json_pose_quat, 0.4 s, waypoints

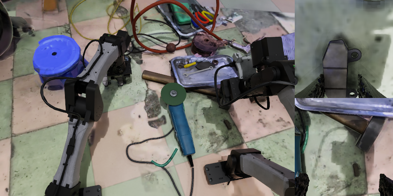R 228 -304 208, 36 1 -93, 0 -100 -1, 79. L 475 68 17, 5 1 -100, 0 -100 -1, 38. Camera -39 31 772, 46 -8 -88, -17 -98 -1
{"right": {"position": [0.228, -0.304, 0.208], "rotation": [0.004, -0.983, 0.001, -0.185], "gripper": 0.079}, "left": {"position": [0.475, 0.068, 0.017], "rotation": [0.003, -1.000, 0.002, -0.026], "gripper": 0.038}}

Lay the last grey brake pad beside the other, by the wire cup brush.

{"right": {"rotation": [0.005, -0.983, 0.000, -0.184], "gripper": 0.080}, "left": {"position": [0.486, 0.070, 0.018], "rotation": [0.004, -0.999, -0.003, -0.047], "gripper": 0.020}}
